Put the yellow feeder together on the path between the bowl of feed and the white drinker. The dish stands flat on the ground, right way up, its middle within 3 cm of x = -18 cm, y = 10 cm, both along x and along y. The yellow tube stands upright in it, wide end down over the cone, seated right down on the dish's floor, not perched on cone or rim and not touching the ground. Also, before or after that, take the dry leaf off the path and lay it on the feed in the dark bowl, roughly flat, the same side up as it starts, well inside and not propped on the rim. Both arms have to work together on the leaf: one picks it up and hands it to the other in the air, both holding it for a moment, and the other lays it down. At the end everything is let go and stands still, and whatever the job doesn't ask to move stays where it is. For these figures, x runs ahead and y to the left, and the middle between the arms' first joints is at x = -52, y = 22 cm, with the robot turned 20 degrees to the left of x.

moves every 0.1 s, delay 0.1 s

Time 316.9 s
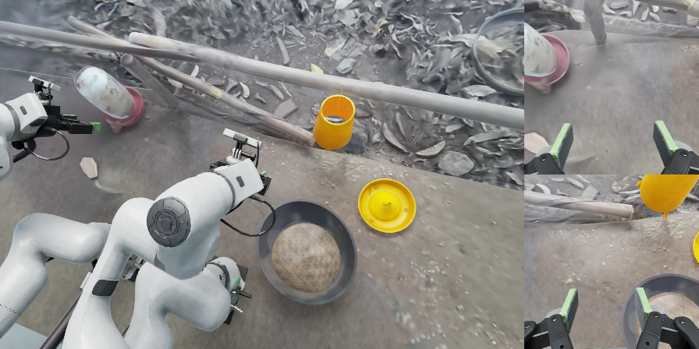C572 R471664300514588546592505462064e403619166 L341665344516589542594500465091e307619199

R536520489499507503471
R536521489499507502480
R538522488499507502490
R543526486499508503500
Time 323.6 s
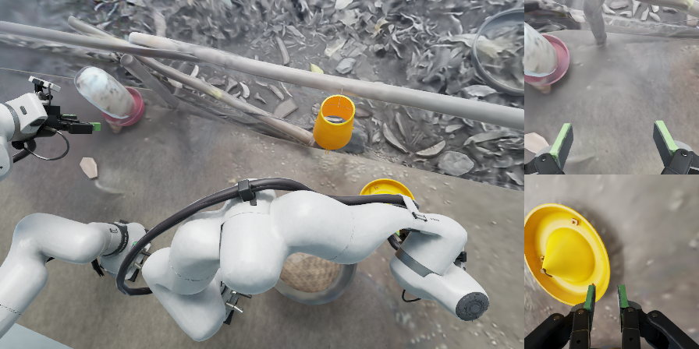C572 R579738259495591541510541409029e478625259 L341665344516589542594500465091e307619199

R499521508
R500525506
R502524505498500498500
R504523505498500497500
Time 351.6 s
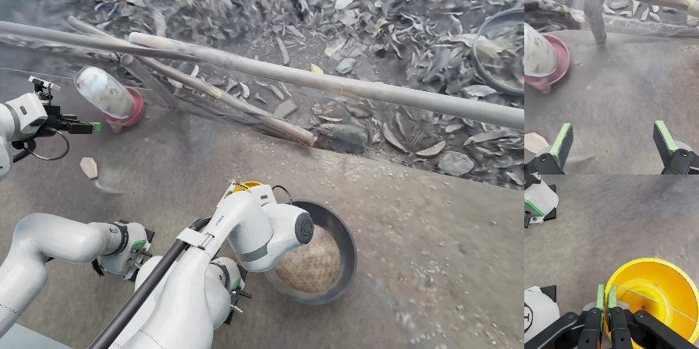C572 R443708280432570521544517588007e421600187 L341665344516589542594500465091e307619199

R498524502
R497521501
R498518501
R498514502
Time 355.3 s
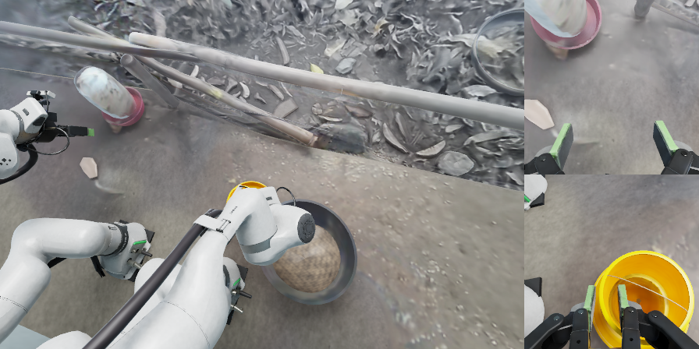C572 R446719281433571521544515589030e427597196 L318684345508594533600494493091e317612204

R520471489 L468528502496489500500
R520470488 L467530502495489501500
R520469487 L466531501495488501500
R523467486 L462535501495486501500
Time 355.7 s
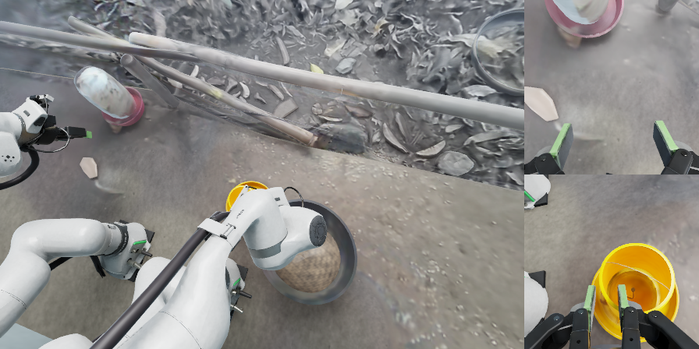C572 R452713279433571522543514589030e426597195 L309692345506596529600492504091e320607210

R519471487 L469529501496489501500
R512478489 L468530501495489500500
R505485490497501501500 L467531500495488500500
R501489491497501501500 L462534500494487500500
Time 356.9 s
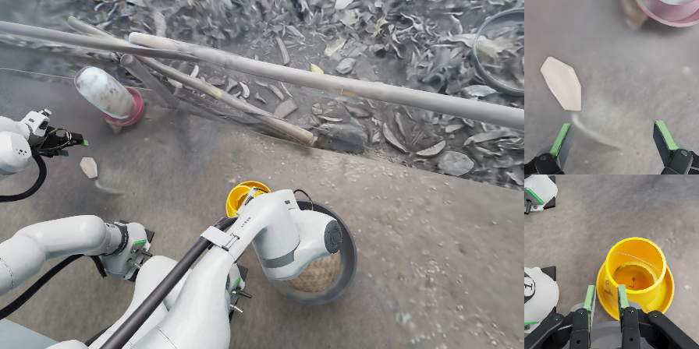C572 R458705275432571521544516588030e424598192 L283717344502599515592493538091e320594238

R499502501 L466528501495490501500
R499502500 L466529502494489501500
R499502500 L465530502495488500500
R499502500 L464532503495487500500
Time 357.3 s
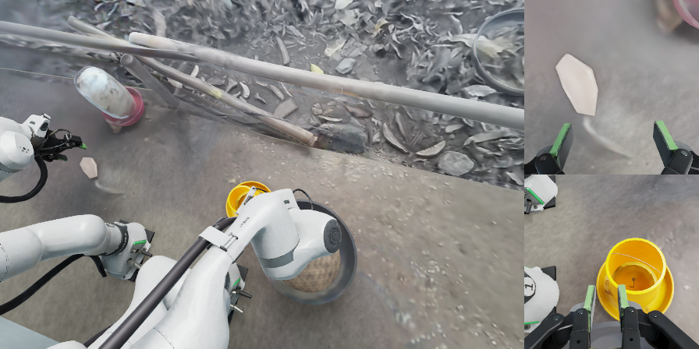C572 R458704276433571521544516589030e424598192 L273725343500600510588495547091e317593251

R499502500 L468528502495489500500
R499502500e497498505 L471526502495490500500
R499502500e497498505 L474522503496491500500
R500502500 L477519503497491500500
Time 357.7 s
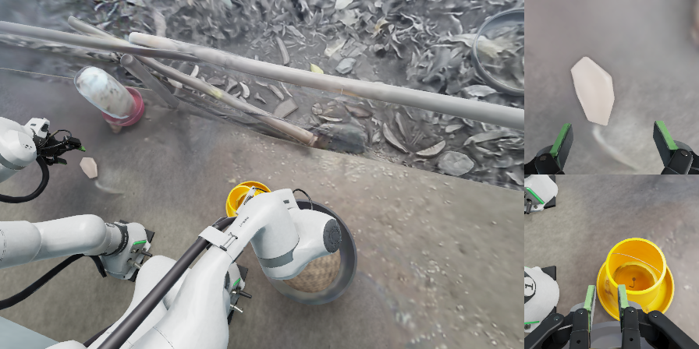C572 R458704275433571521544516589030e424598192 L265733343500600504583498556091e314593263

L479517503498492500500
L482514502498494500500
R500500502 L485512502499495500500
R500500502 L487510502499496500500
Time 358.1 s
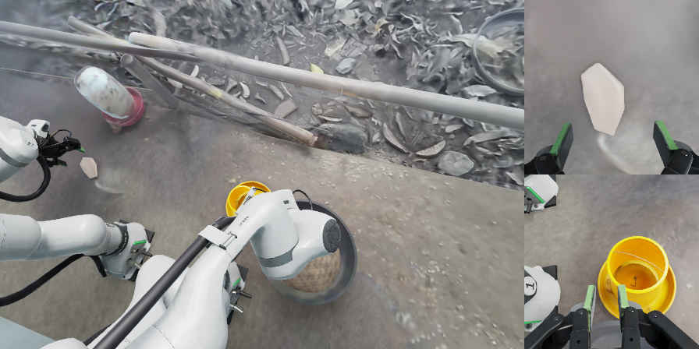C572 R458705275433571520544517588030e423598193 L261737343500600501579499561091e312594272

R500499503 L488509502500496500500
R500499503 L488508501500496500500
R501499502 L488508501500496500500
L489506500
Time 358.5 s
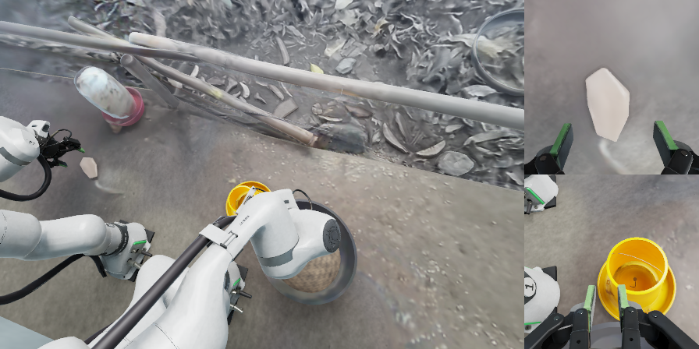C572 R457705275432571521544516588030e423598193 L258740343500600500577500564091e311595276

L491504501
L494502501
L495501501
L496500501
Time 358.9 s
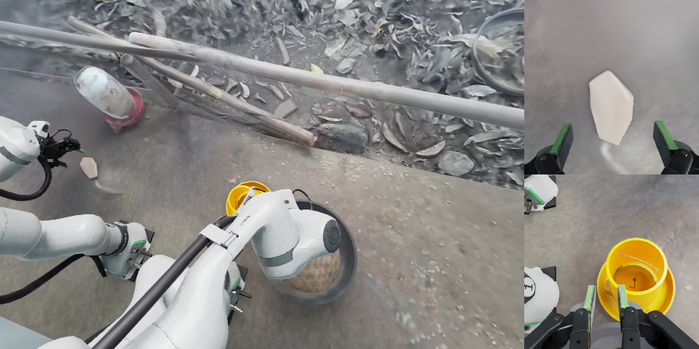C572 R457705276432571521544516589030e423598193 L257741343500600499576501565091e311596278

L496500501
L497500500
L498501500
L499501499
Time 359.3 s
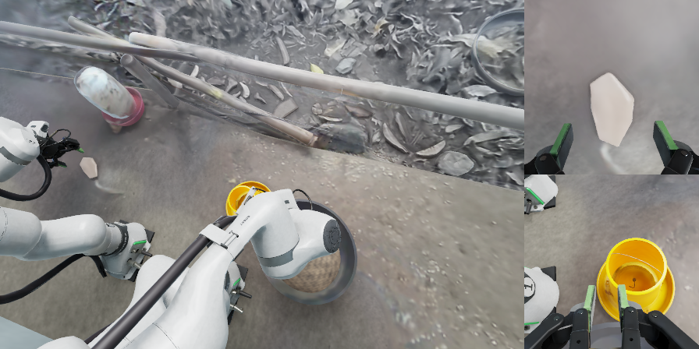C572 R457705276432571521544516589030e423598193 L256741343500600500575500566091e311596278

hold
hold
hold
hold
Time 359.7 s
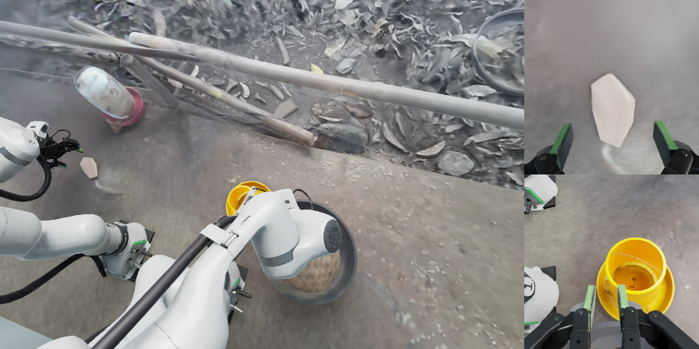C572 R458705276432571521544516588030e424598193 L256741343500600500575500566091e311596278

L500507500
L501514500
L501526499
L502532499499501500500
L503534499
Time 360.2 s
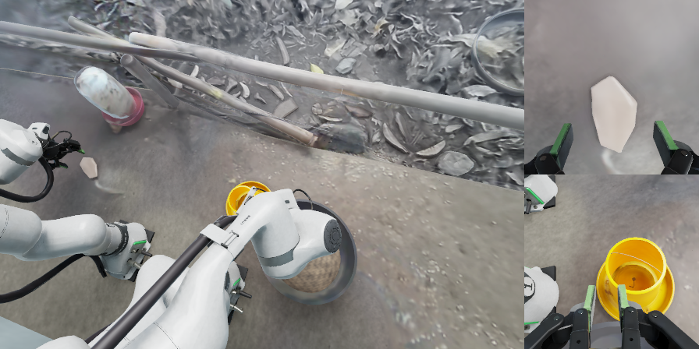C572 R458705276432571521544516588030e424598193 L255745343500600501575499566091e310597282

L503526500
L502521501
L502516503
L502514504
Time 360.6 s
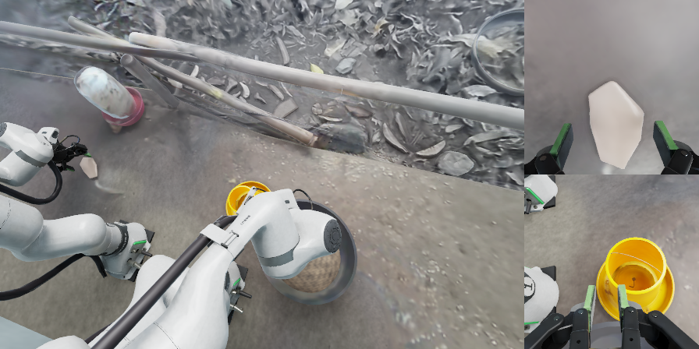C572 R458705276432571521544516588030e424598193 L256753342500600499576500565091e309600289

L502513504
L502512504
L502512503
L502511503
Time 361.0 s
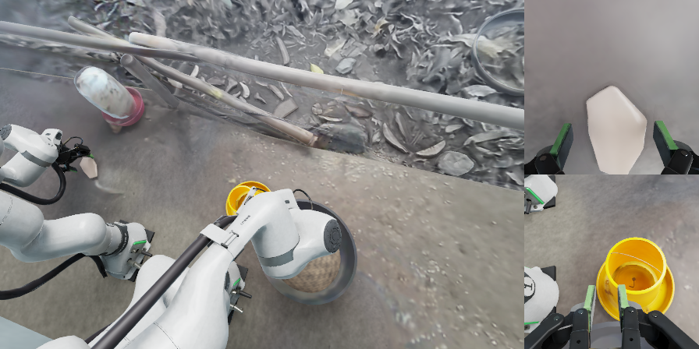C572 R458705276432571521544516588030e424598193 L256756342500600499576501565091e308602293

L502511504
L502508504
L502505504
L502502504
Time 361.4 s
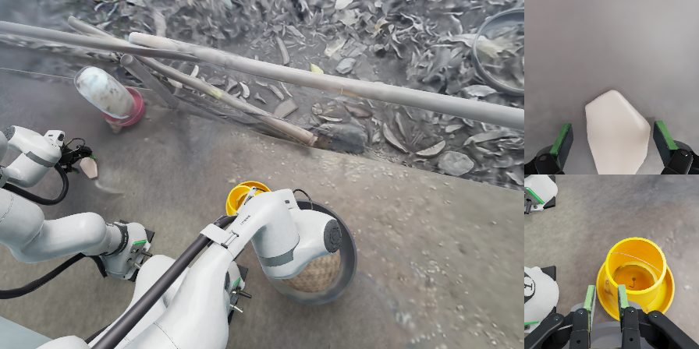C572 R458705276432571521544516588030e424598193 L255759342500600499576501565091e307604295

L503501504
L503500504
L503500503
L502500502
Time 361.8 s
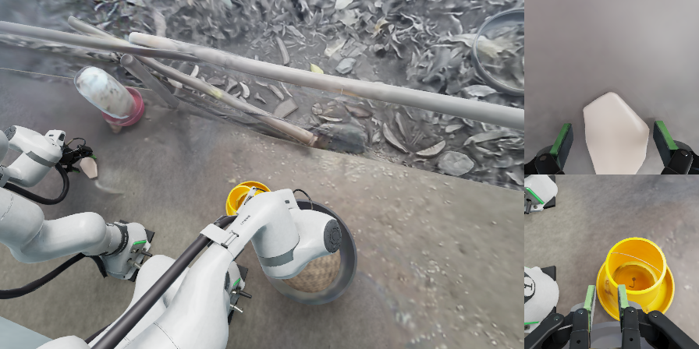C572 R458705276432571521544516588030e424598193 L256759342500600499576500565091e307604295

hold
hold
hold
hold
R499500500500500500540 L500500500500501500460
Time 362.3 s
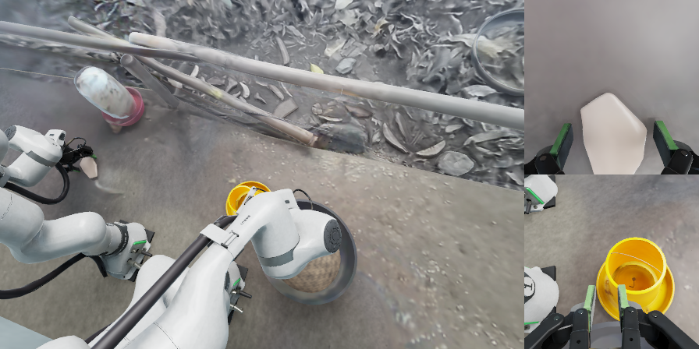C572 R458705276432571521544516588030e424598193 L256760343500600500576500565091e307604295

R499500500500500500540 L500500500500501500460
R499500500500500500540 L500500500500501500460
R499500500500500500540 L500500500500500500460
R499500500500500500540 L500501498500500500460
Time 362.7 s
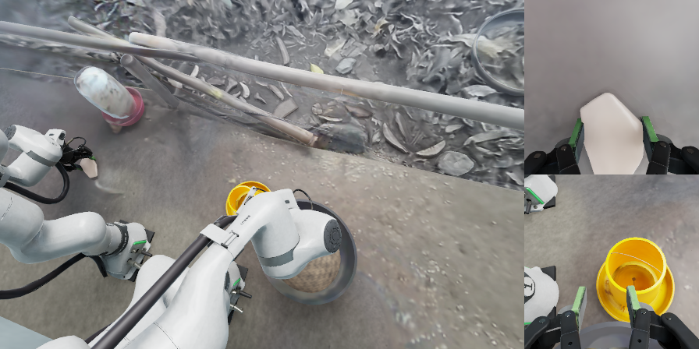C572 R458705276432571521544516588055e424598193 L256759343500600500576500565066e307604295

R499500500500500500532 L500501498499500500460
R499500500500500500522 L500501498500500500460
R499500500500500500513 L500501498
L500501498
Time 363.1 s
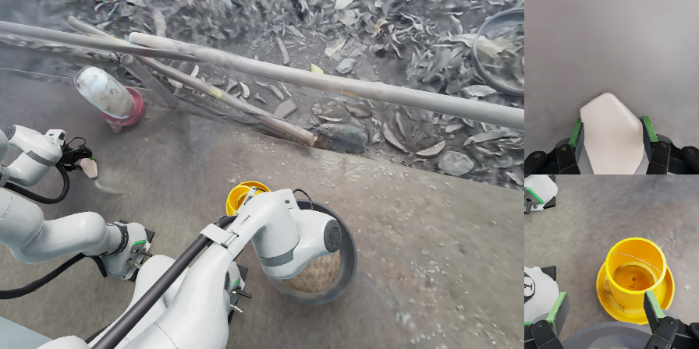C572 R458705276432571521544516588088e424598193 L256759343500600500576500565066e307604295

L500501498
L500501498
L500501498
L500501498
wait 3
L500489498
L500477498
L511467499
L524457499499499500490
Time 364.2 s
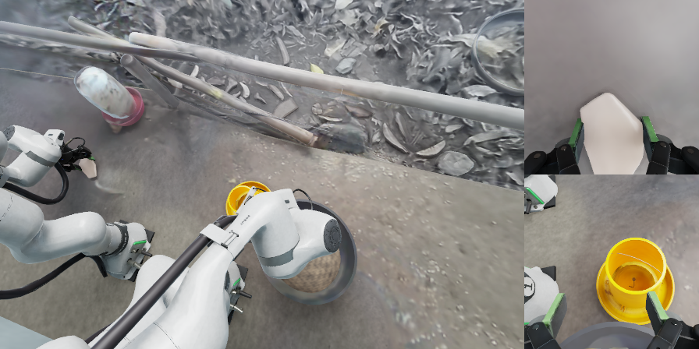C572 R458705276432571521544516589090e424598193 L255758343499600500577500564066e307603294

L537453500499497499490
L549457498500496498490
L555463496500495498490
L558469493500495498490
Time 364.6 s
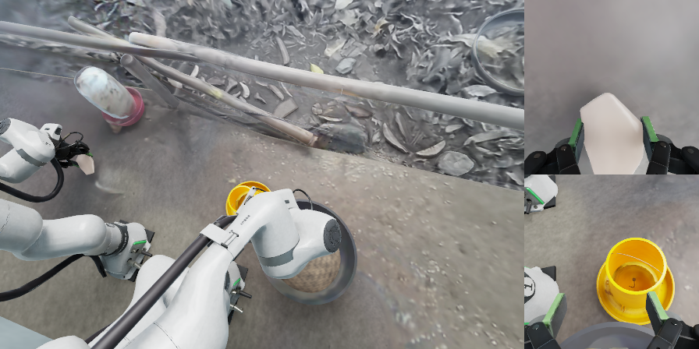C572 R458705276432571521544516589090e424598193 L262749345498600500576502565066e311598285

L546476493500496498490
L545477493500496498490
L547477493499496499490
L552476494499495499490
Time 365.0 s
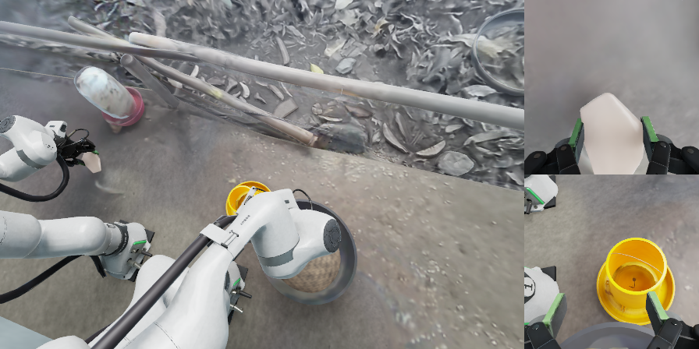C572 R457705276432571521544516589090e424598193 L274744344499600500574500567066e314595274

L544478495500496499490
L545477495500496499490
L546477493499496500490
L550476493499496500490
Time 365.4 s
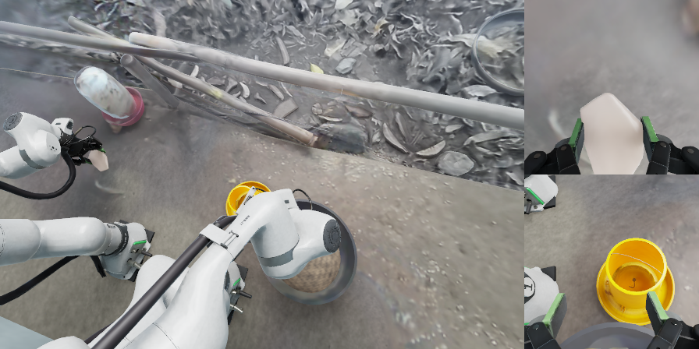C572 R457705276432571521544516589090e424598193 L286740344500600500572500569066e316593266

L542479494499496500490
L542478493500496500490
L543478492499496501490
L548477491499496501490
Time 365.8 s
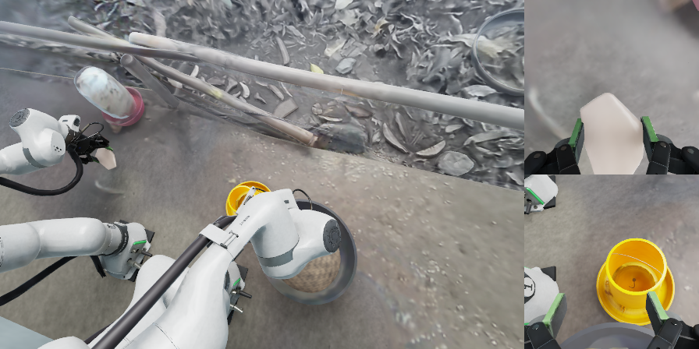C572 R457705276432571521544516589090e423598193 L297736344501600500570499571066e318592259

L540480492499496501490
L540479492500496501490
L542479491500495501490
L548478491500495501490
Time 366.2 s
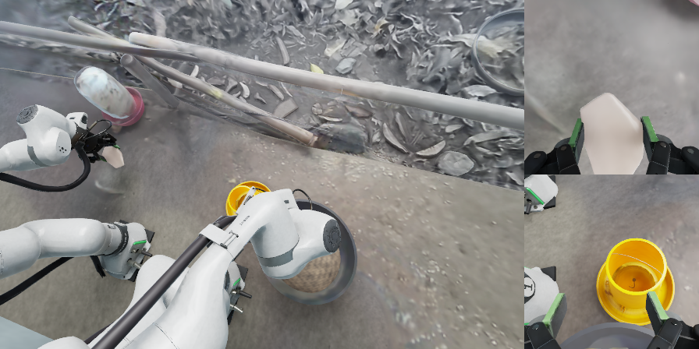C572 R457705276432571521544516589090e423598193 L309732343500600500569500573066e320592253

L540480491500496500490
R498497505 L542480491499495500490
R496494510501501499500 L543480490499495499490
R494490515 L549478490499494499490
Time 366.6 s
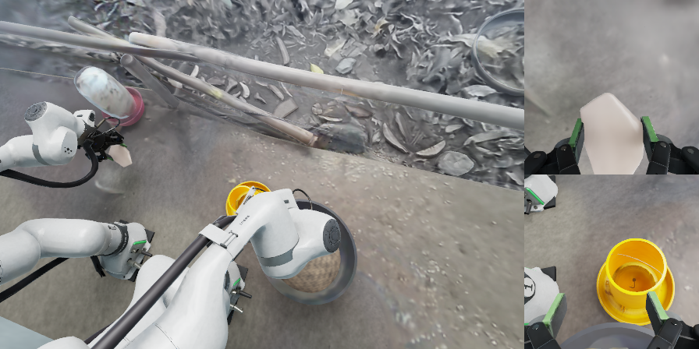C572 R457705276432571521544516589090e423598193 L320728343500600500567500574066e322593247

R494491514 L541481491500495500490
R491487521503501500500 L541480491500495500490
R489484528504501500500 L543480490500495500490
R486481534504501500500 L548478490499495500490
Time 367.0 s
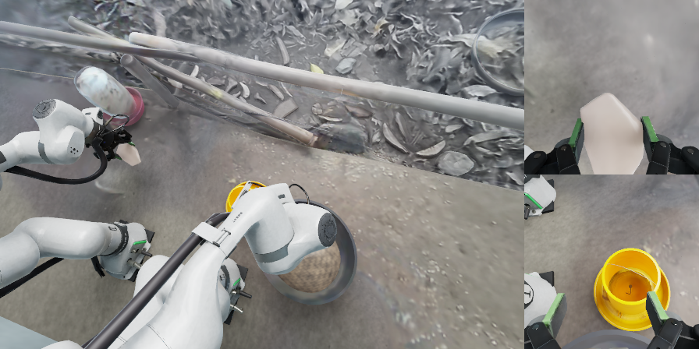C572 R455701280433571522544515589090e423598192 L331724342500600500565500576066e322593243

R489485528503501499500 L539481491499495500490
R489485529503501499500 L540479492499495500490
R488484531504502499500 L542478492499494500490
R486482535504502499500 L547476492499494500490
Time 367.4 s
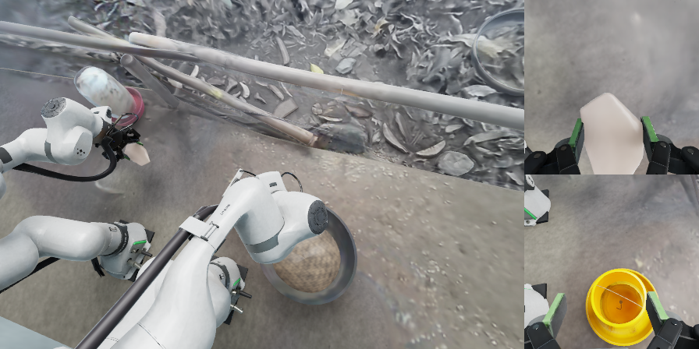C572 R450697288433570524544512589090e423599190 L343721340500600501563499577066e323594240

R489485528504502499500 L539479493499495500490
R488485529503501500500 L540479493499495501490
R487485531504501500500 L542478492499495501490
R485484535504502500500 L547477491499495501490
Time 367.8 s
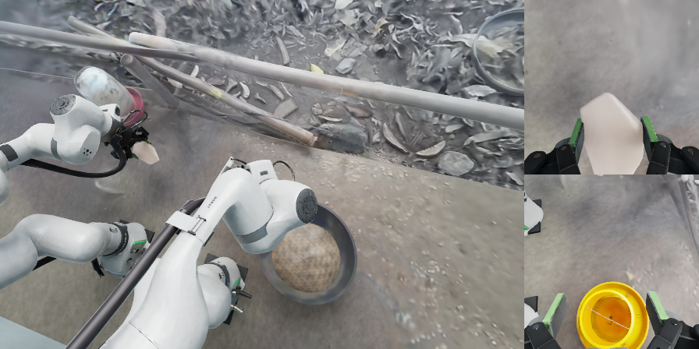C572 R445693296433569527545509589090e423599189 L354717339500600501561499579066e323594239

R488487529503501499500 L539480492499495500490
R488486530503501499500 L540480492499495500490
R487485532503501499500 L541480492498494500490
R485483537504502500500 L547478491498494501490
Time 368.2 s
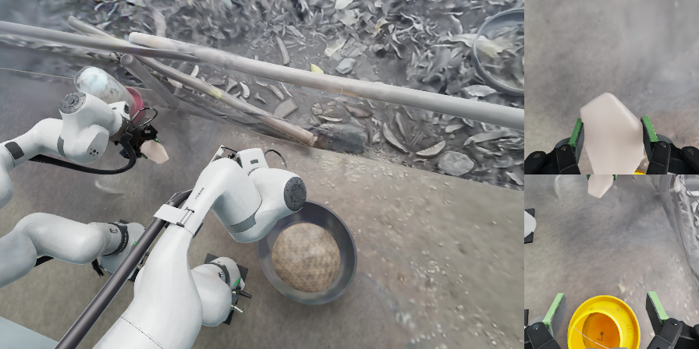C572 R440689304434569530546506589090e424599189 L365713338501600501559498581066e324594238

R489486530503501500500 L539482492498495501490
R489486531503501500500 L541482493498495501490
R489485533503501499500 L542482493498495501490
R486484538503501499500 L547480492498494501490
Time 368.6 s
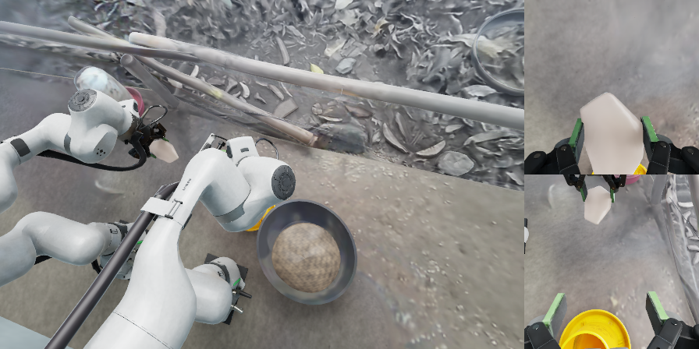C572 R435685312434567533547503588090e425599190 L377709337501600502557498582066e325594239

R489488532 L540483492498495501490
R495494523 L541483492497495501490
R501499515 L542482492497494501490
R505502511 L545481492498494501490
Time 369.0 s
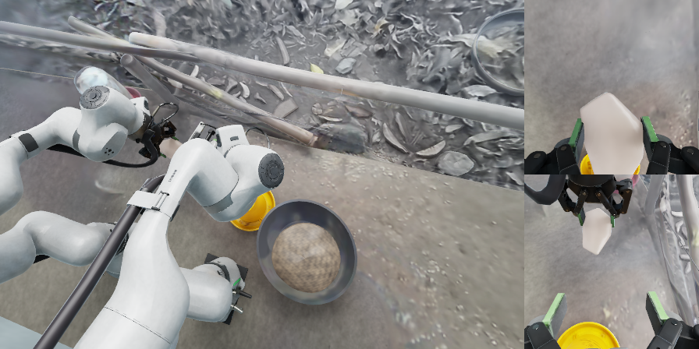C572 R431680318435567535547500588090e426599191 L388705336501600502555498583066e327594242

R505502510 L539483493498495501490
R505502510 L535484492498495501490
R505501510 L530485493498495501490
R504502509 L527485493498495501490
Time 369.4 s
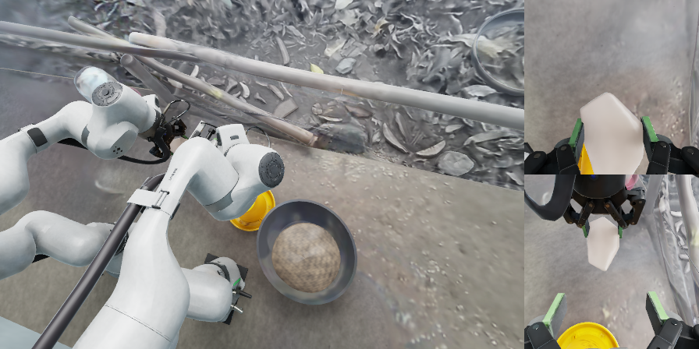C572 R431680319435567535548500588090e426598192 L399702335501600502553498585066e329593245

R502502506 L524486493498495502490
R501502504 L521487494498496502490
L517489494498496502490
L514489495499496502490
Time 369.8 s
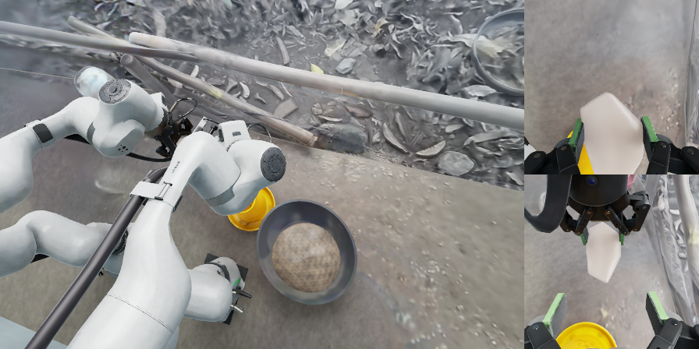C572 R432681321435567535548501588090e427597195 L405700334502600501552498586066e330593247

L513490495499496502490
R500499498 L512489495499497502490
R499499498 L512489495499497502490
R500499498 L509490495499497502490
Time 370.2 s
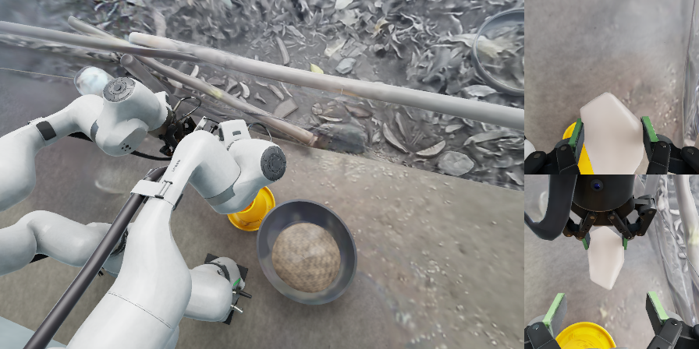C572 R432681321435568535548501588090e427597195 L408699334502600500551499586066e331593249

R500499498 L506491495499497503490
R500499498 L504492495499497503490
R500499498 L502492496500497503490
R500499498 L502492496500497503490
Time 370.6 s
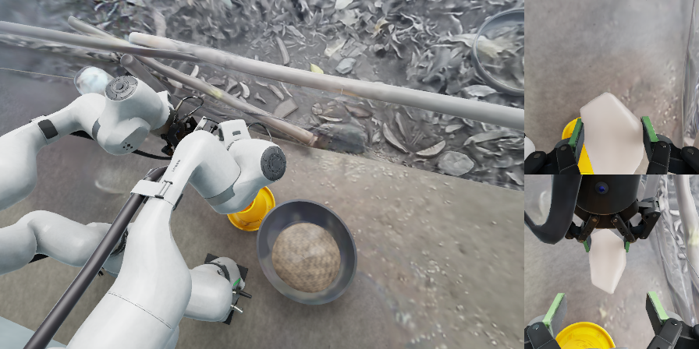C572 R432681321435568535547501588090e427597195 L410699334502600500551499586066e332593250

R500499498 L501492496500497503490
R500499498 L501493497500498502490
R499500498 L499495500
R499501498 L497497501
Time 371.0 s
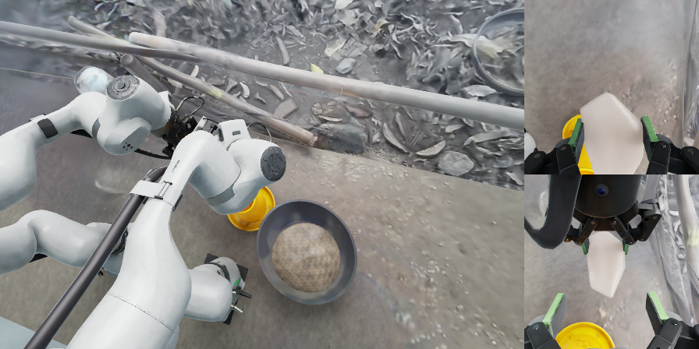C572 R432681321435567535547500588090e427597195 L411698332501600499549500587066e332593250

R499501498 L497499502
R500501498 L497500502
hold
hold
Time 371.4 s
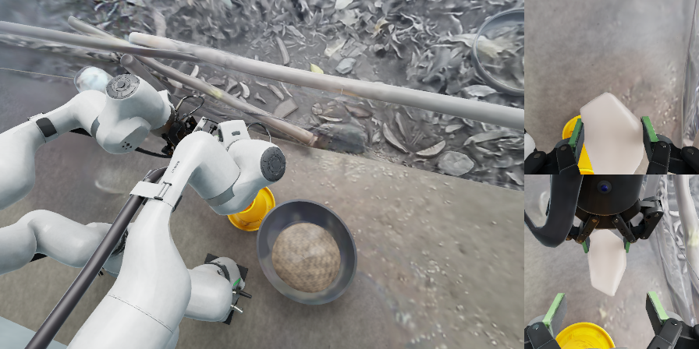C572 R432681321435567535547500588090e427597195 L410697333500600499549500587066e332593250

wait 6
R494506503
R489512506
R480521511
R475526515501500499500
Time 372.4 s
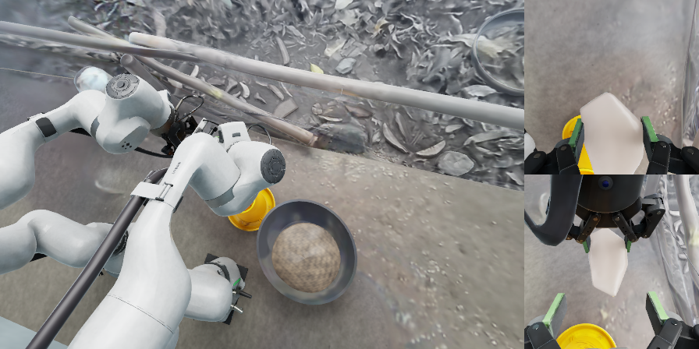C572 R431682321435567536548501588090e427597195 L410697333500600499549500587066e331593250

R474529517
R482523514
R485520513
R488517512
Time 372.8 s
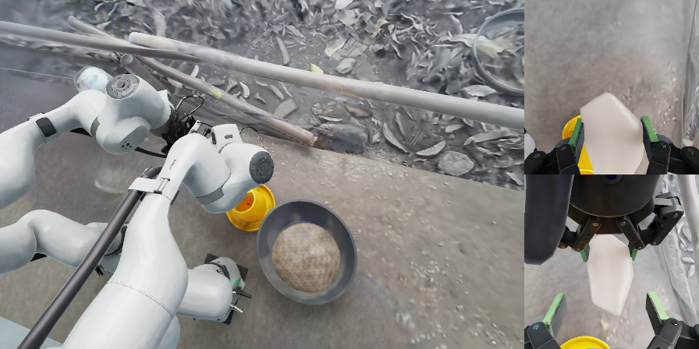C572 R425688324435566537549500587090e428596197 L410697333500600499549501587066e331593250

R488516512
R488516511
R489515511
R490514510
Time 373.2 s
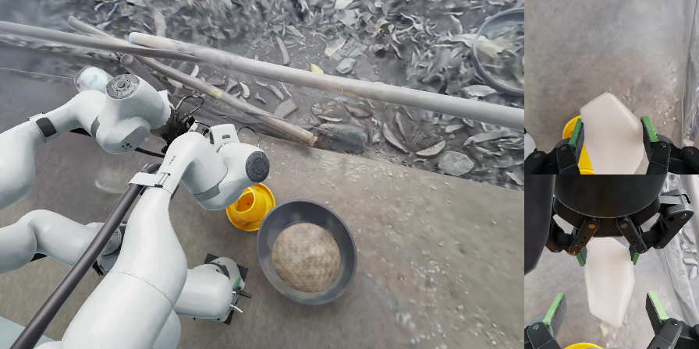C572 R422691325435566537549500587090e429596199 L410697333500600499549501587066e331593250

R491513510
R491512510
R492512509
R493510508
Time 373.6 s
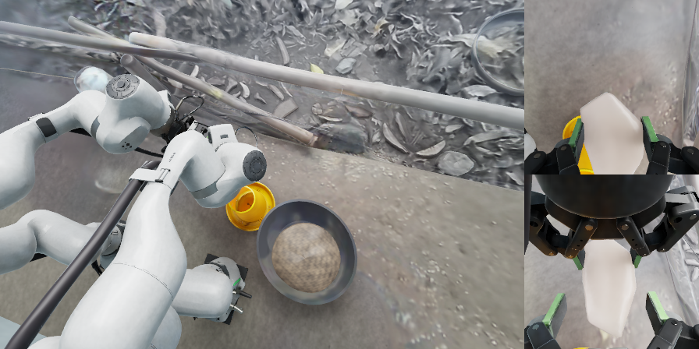C572 R420693327435566537549500587090e429595202 L410697333500600499549501587066e331593250

R495508507
R496506506
R496505506
R497505505
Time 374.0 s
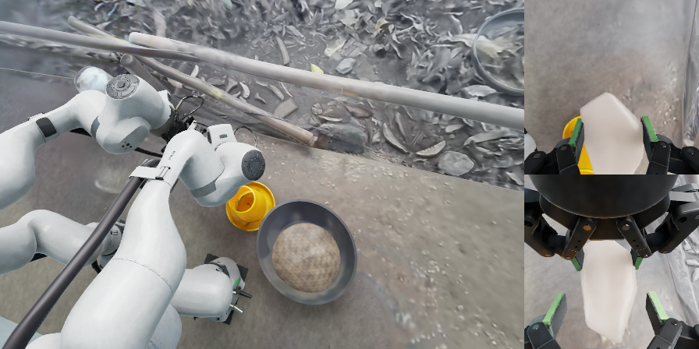C572 R419695327435566537549500587090e429595203 L410697333500600499549501587066e331593250

R498503505
R500501504
R501499503
R501498503
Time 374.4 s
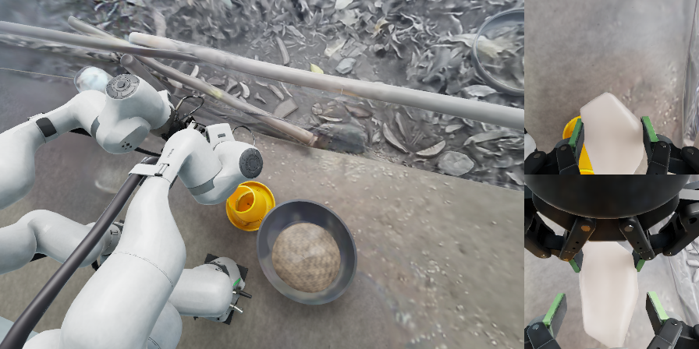C572 R418696328435567536548500588090e430594205 L410697333500600499549501587066e331593250

R501498502
hold
hold
hold
